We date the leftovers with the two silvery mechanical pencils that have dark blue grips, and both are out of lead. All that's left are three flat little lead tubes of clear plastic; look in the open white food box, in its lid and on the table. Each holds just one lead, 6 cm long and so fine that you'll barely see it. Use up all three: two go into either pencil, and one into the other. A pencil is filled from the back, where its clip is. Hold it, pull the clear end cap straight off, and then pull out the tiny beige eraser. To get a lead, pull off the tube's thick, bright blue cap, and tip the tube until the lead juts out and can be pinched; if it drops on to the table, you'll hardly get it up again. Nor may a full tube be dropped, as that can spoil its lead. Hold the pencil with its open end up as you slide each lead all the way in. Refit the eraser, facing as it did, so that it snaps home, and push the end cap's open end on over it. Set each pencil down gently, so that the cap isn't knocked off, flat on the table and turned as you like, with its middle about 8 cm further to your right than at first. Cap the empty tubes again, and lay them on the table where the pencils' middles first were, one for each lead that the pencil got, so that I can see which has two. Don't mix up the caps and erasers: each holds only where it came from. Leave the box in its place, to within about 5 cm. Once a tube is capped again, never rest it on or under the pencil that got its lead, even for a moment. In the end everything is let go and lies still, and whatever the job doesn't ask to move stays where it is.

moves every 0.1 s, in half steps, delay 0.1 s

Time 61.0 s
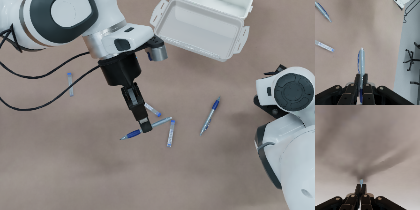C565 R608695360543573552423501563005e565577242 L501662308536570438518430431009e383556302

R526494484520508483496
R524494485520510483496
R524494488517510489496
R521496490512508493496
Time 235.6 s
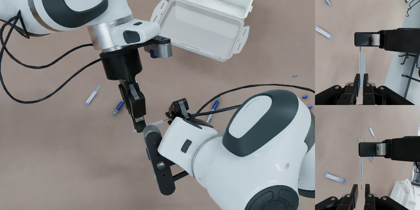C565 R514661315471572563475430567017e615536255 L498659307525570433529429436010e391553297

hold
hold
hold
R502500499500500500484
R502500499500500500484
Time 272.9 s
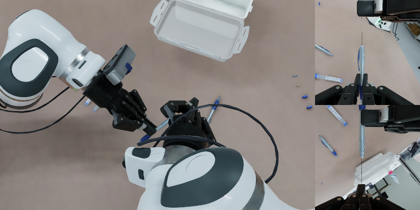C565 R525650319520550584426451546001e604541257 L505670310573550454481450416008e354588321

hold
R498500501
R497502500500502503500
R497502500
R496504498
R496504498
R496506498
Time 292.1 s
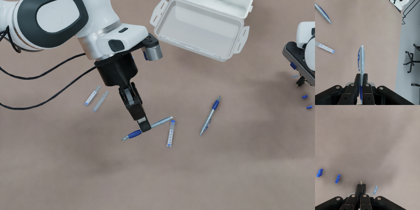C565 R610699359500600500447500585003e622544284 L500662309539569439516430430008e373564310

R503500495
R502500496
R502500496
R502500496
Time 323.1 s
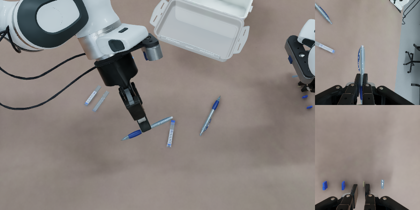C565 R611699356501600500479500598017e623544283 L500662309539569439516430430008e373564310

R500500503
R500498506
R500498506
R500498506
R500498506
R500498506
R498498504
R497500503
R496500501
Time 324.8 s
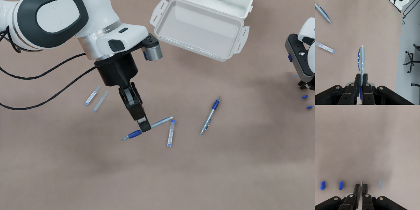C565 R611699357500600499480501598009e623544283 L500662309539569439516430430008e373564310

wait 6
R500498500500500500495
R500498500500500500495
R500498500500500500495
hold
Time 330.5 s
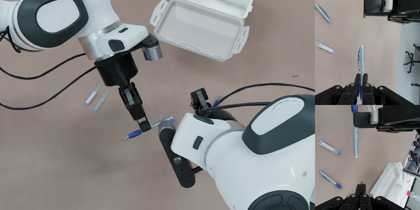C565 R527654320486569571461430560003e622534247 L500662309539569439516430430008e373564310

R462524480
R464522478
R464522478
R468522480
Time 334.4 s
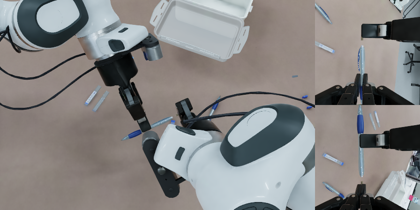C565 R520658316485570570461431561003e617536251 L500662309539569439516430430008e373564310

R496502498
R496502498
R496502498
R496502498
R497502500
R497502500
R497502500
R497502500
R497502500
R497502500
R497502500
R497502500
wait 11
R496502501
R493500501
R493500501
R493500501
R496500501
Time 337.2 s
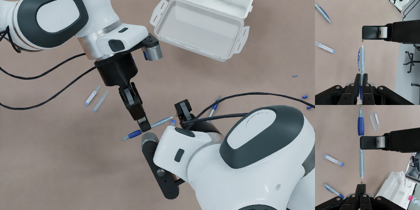C565 R520658316484570570461430560003e616536251 L500662309539569439516430430008e373564310

R496502501
hold
hold
hold
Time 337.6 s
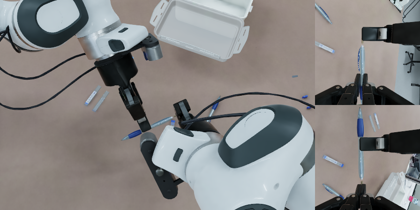C565 R519658316484570570461431561003e616536252 L500662309539569439516430430008e373564310

hold
hold
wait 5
R499498498
R497498497
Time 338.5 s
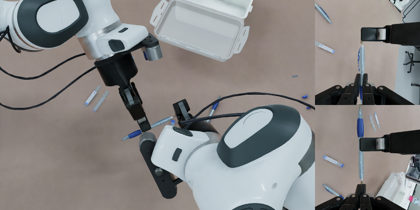C565 R519658316484570570461431561003e616536252 L500662309539569439516430430008e373564310

hold
hold
hold
hold
hold
R502502499
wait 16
R499500498499500498498
hold
hold
hold
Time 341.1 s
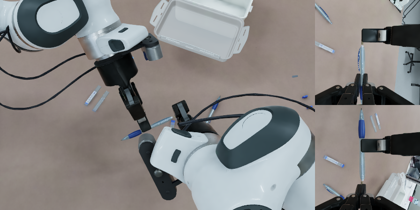C565 R519658315485570570460431561003e616536252 L500662309539569439516430430008e373564310

hold
hold
hold
hold
hold
hold
hold
hold
hold
R502502499
hold
hold
hold
hold
R500500500
R501498502
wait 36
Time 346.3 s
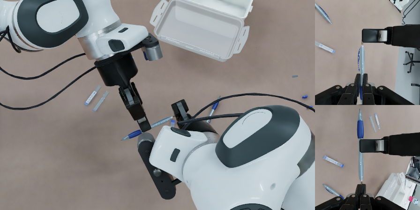C565 R519658315485570569460431561003e616536252 L500662309539569439516430430008e373564310

hold
hold
hold
hold
hold
hold
hold
hold
hold
hold
hold
hold
hold
hold
R502502499
hold
hold
hold
hold
hold
hold
hold
hold
hold
hold
hold
hold
R499498498
hold
hold
hold
hold
hold
hold
hold
hold
hold
hold
hold
hold
hold
hold
hold
hold
R501500502
R500500503
hold
hold
hold
hold
hold
R501500502
hold
hold
hold
hold
R501502502
hold
hold
hold
hold
hold
hold
R498502501
hold
hold
hold
hold
hold
R497502500
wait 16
R496498501
R496498501
R496498501
hold
hold
hold
hold
hold
hold
hold
hold
hold
hold
hold
hold
hold
hold
hold
R499500498
hold
hold
hold
hold
hold
R504498502
R507498502
R516496507
R525494511
R545490520
R567488527
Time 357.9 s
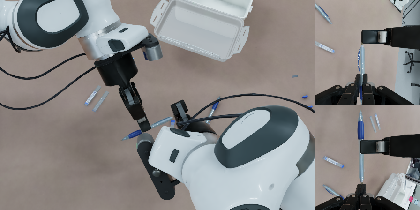C565 R518658316485570570460431561003e616536252 L500662309539569439516430430008e373564310

R589488535494500500498
R606486536490500498498
R616490538483504496498
R619494536478506492498
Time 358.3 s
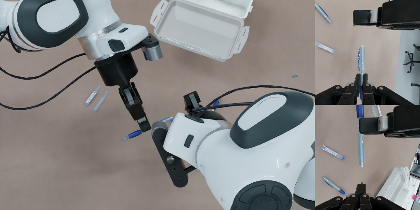C565 R526660321487573567461434564003e618535252 L500662309539569439516430430008e373564310

R600496523479508494498
R595500520478508495498
R595504520475510495498
R585504514476508497498
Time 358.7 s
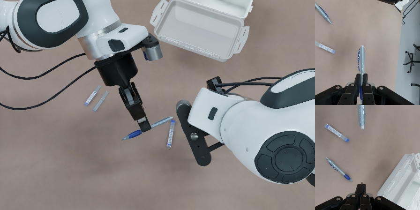C565 R539662327493580560461442572003e623534250 L500662309539569439516430430008e373564310

R589504519476508497498
R592504522475510498498
R581500516477508498498
R585502520476508499498
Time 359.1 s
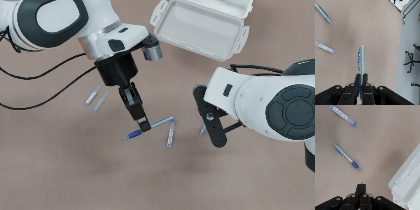C565 R549665331499586551462452579003e624534251 L500662309539569439516430430008e373564310

R588504520475510498498
R575500515479508500498
R579508517476508502498
R583518514472510500498
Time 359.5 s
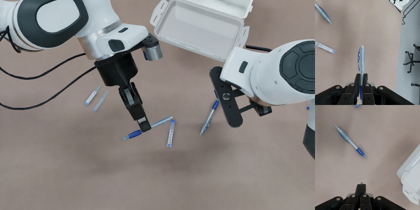C565 R561668336505592539465465587003e626534253 L500662309539569439516430430008e373564310

R566514507477508501498
R562524505476506502498
R557538502471506506498
R556552498467506507498
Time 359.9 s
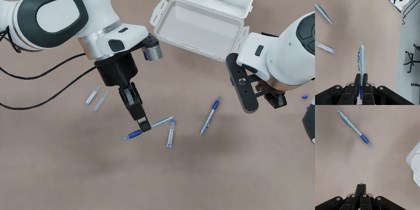C565 R570670339507596528468476592003e627534255 L500662309539569439516430430008e373564310

R555560501466506510498
R550566500466506513498
R543566501466504513498
R532566507473504512498
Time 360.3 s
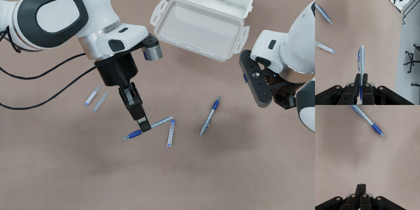C565 R579679338505599510471492595003e625535260 L500662309539569439516430430008e373564310

R523564512482504510498
R514548514490504506498
R504542515495502507498
R500534516498502507498
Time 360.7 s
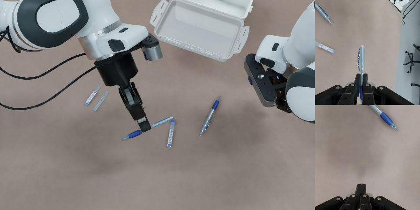C565 R582689337504600500472501596003e621538268 L500662309539569439516430430008e373564310

R499530514501502507498
R499524514501502507498
R499520514502502509498
R499516514502502509498
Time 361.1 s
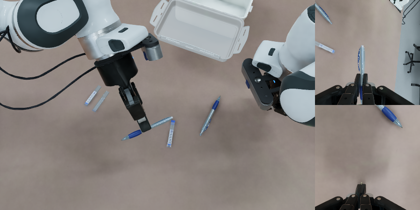C565 R583694337504600498472503596003e618540272 L500662309539569439516430430008e373564310

R499514514504502507498
R499512514502502506498
R497510513502502506498
R497508513502502506498
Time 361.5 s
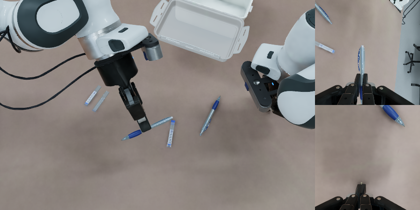C565 R583697337503600498472502596003e616541274 L500662309539569439516430430008e373564310

R499506514502502506498
R500502513502504506498
R500498513502504506498
R500496513504504507498
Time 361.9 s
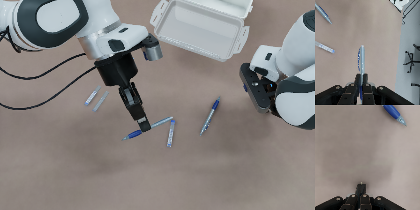C565 R582698337504600498472503596003e615542275 L500662309539569439516430430008e373564310

R500496513504504507498
R500496513504504507498
R502496509502502506498
R503498503
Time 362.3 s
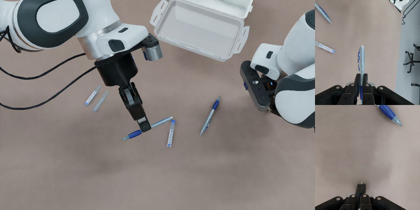C565 R582698339502600499473501596003e615542276 L500662309539569439516430430008e373564310

hold
R502500496
R500500494
R500500494
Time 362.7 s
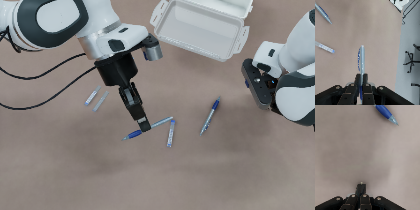C565 R582698339500600500473500596003e616542276 L500662309539569439516430430008e373564310

R502500496
hold
hold
hold
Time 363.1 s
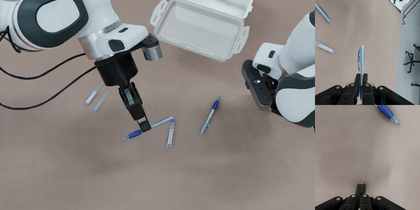C565 R582698339500600500473500596003e616542276 L500662309539569439516430430008e373564310

hold
R500496500500500500514
R500496500500500500510
R500496500500500500509
hold
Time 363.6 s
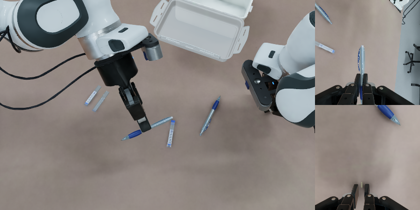C565 R582698339500600500473500596015e616542276 L500662309539569439516430430008e373564310

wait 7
R503498500
R504498502
R506498500
R508498501
R508498501
R508498501
R507498499
R506500498
R506500498
R503500497
R503500497
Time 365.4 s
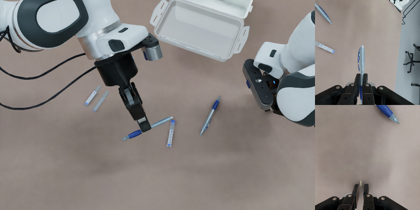C565 R583698339500600500473500596013e616542276 L500662309539569439516430430008e373564310

hold
hold
hold
hold
hold
hold
hold
R499502498
hold
R497502500
R496504498
R497504500
R497504500
R497504500
R497504500
R497504500
R497504500
R497502500
R497502500
R497502500
R497502500
R497502500
R497502500
R497502500
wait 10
R500504500
hold
hold
hold
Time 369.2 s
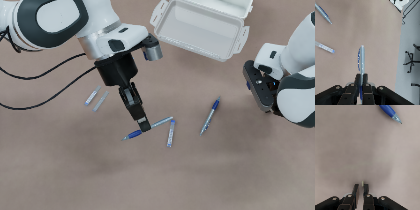C565 R583698338500600499473501596013e616542276 L500662309539569439516430430008e373564310

hold
R498500504
R498500504
R498500504
R498500504
R498500504
hold
hold
hold
hold
hold
hold
hold
hold
R500502500
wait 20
R502502499500500500494
R502502499500500500494
R502502499500500500495
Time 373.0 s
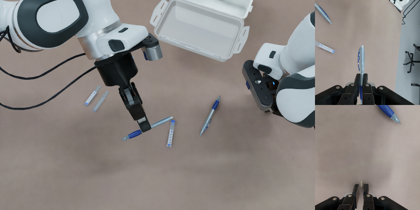C565 R583699339500600500473500596010e616542276 L500662309539569439516430430008e373564310

R502500496
R503496495
R503496495
R503496495
R503496495
R503496495
R503496495
R503496495499500498496
R503496495
R503496495
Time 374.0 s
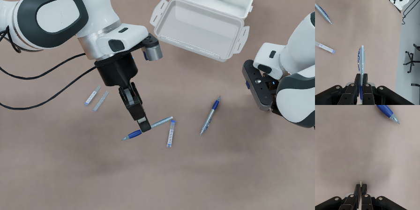C565 R583699339500600500473500596005e616542276 L500662309539569439516430430008e373564310

R502496496
R502496496
R502496496
R502496496
R502496496
R502496496
R502496496
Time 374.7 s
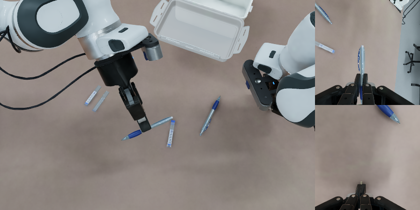C565 R583699339500600500474500596003e616542276 L500662309539569439516430430008e373564310

R502496499
hold
hold
hold
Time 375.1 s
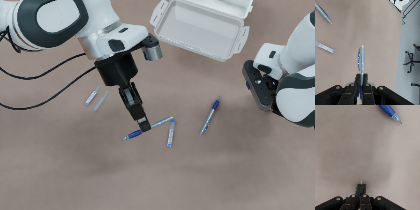C565 R583699339501600499473501596003e616542276 L500662309539569439516430430008e373564310

hold
hold
hold
hold
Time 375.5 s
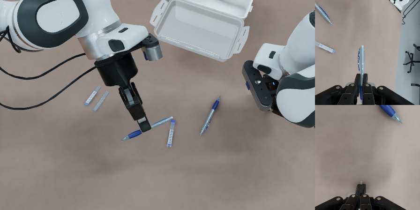C565 R583699339501600499473501596003e616542276 L500662309539569439516430430008e373564310

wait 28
R500502500
hold
R500502500
R500504500
hold
hold
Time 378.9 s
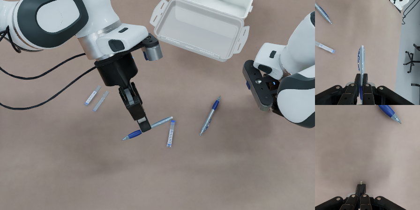C565 R583698339501600500473500596003e616542276 L500662309539569439516430430008e373564310

hold
hold
hold
hold
hold
hold
hold
hold
hold
hold
hold
hold
hold
hold
hold
hold
R498502501
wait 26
R500492497
R500484497
R499454498
R499424498502500499498
R482390500515498496498
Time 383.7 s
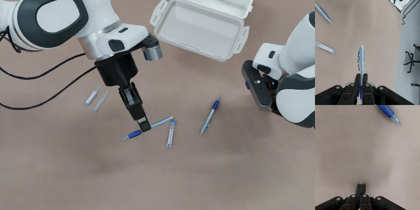C565 R582698339501600500473501596003e616541275 L500662309539569439516430430008e373564310

R466362497530498493498
R450350487542498491498
R440352472548498491498
R434370456548494499498
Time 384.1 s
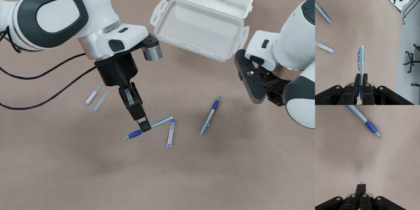C565 R577685343504599511470491595003e620538268 L500662309539569439516430430008e373564310

R431386449549492503498
R435410445545492507498
R438428445543490511498
R449446452536492512498
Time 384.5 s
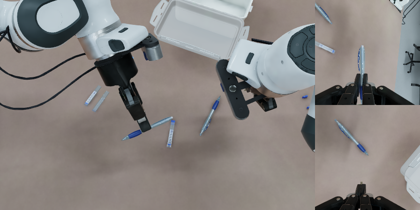C565 R561668337504593537464466587003e626534254 L500662309539569439516430430008e373564310

R449452454534490513498
R447452458534490513498
R452454465533492514498
R446450464533492514498
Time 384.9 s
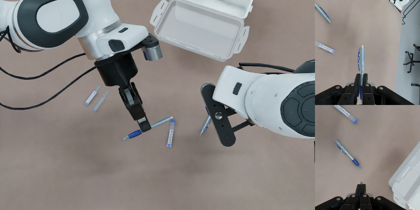C565 R550664330496585552461451578003e626534249 L500662309539569439516430430008e373564310

R442448468533492514498
R443446472534492513498
R434454474530494511498
R431462474525496508498
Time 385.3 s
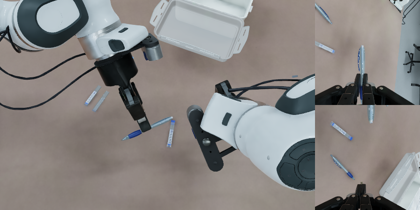C565 R540660324488577563460439568003e625534246 L500662309539569439516430430008e373564310

R430472475519498507498
R447482484512500505498
R453496487508500504498
R458504494
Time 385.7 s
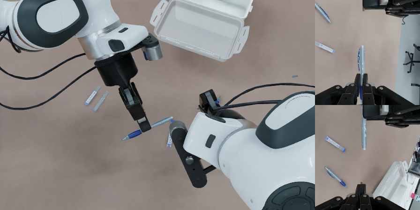C565 R531656320485571569460432562003e623534245 L500662309539569439516430430008e373564310

R458506494
R460506492
R465504493
R471502493
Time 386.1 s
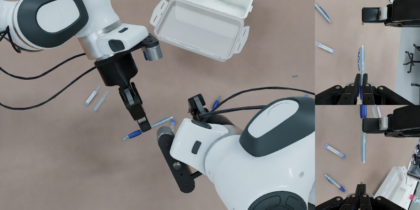C565 R526658318484571569460432561003e620535248 L500662309539569439516430430008e373564310

R475502495
R478500495
R479500497
R481498495
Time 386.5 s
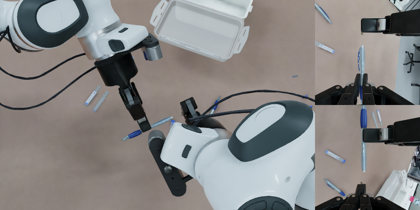C565 R522659317484571569460432561003e618535250 L500662309539569439516430430008e373564310

R486498499
R490496501
R496496501
R497494503
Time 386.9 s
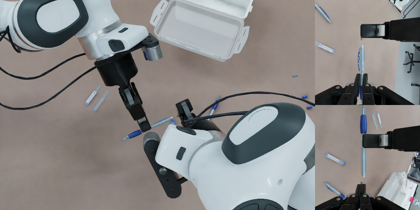C565 R521659316484571569459432561003e617536251 L500662309539569439516430430008e373564310

R498494501
R498494501
R498496501
hold
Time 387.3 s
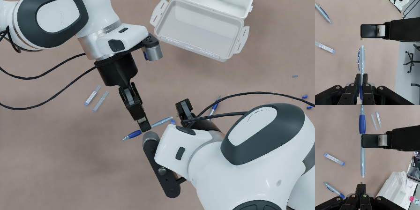C565 R520659316485570569460431561003e616536252 L500662309539569439516430430008e373564310

hold
hold
hold
hold
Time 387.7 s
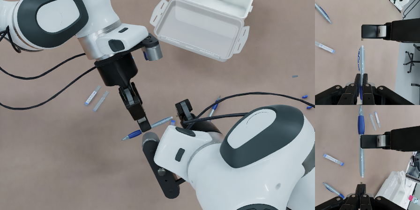C565 R520658316484570570461431560003e616536251 L500662309539569439516430430008e373564310

R498500501
hold
R496500501
R494502500
R494502500
R493502498
R496502498
R496500498
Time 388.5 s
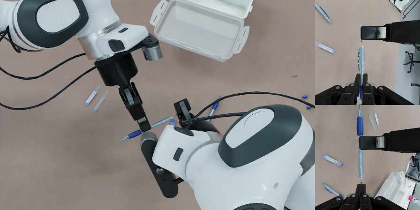C565 R519658316484570570461430560003e616536252 L500662309539569439516430430008e373564310

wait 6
R502502499
hold
R500502497497500500498
hold
hold
R499500496
hold
hold
hold
hold
hold
